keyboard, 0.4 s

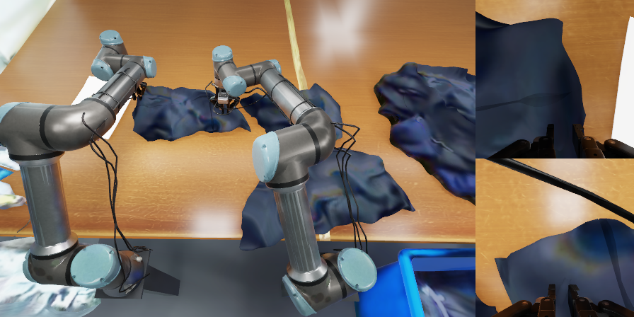R -45 887 793, 1 100 0, -100 1 6, 18. L -473 882 870, 0 100 0, -100 0 5, 25. Camera 1004, 1 86 51, 100 -1 0

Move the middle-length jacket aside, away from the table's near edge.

R> f11 s4 x18 L> a1 f12 s5 x25
